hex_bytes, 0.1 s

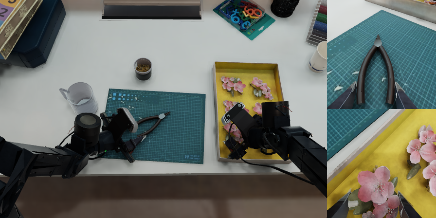R 219 835 313, -37 86 36, 73 3 69, 59. L -62 833 328, 74 48 47, 54 -1 -84, 49. Camera 851, 1 90 43, 100 -2 0

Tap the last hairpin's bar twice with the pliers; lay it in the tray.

8008037FA7F97FE7FD28880080080080C7F2810455
